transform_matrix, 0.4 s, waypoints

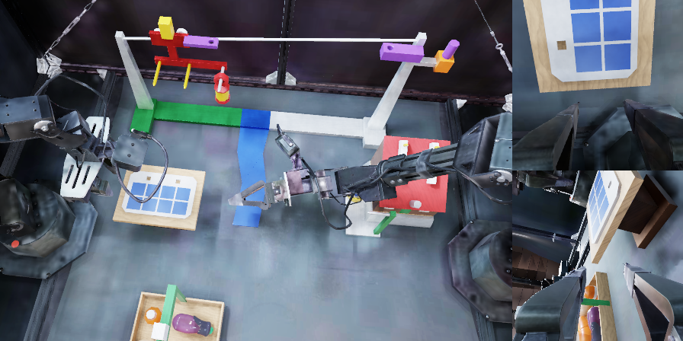R 68 75 100, -20 97 -14, 36 -7 -93, 32. L 68 309 135, 0 -17 -98, -100 3 -1, 38. Camera -230 25 838, 44 2 -90, 9 -100 2
right matrix: 0.914 0.355 -0.196 0.068 0.234 -0.068 0.970 0.075 0.331 -0.932 -0.145 0.100; gripper: 0.032
left matrix: -0.028 -1.000 0.002 0.068 -0.984 0.028 -0.174 0.309 0.174 -0.006 -0.985 0.135; gripper: 0.038

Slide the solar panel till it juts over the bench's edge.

left matrix: -0.012 -1.000 -0.019 0.068 -0.990 0.015 -0.141 0.306 0.141 0.018 -0.990 0.110
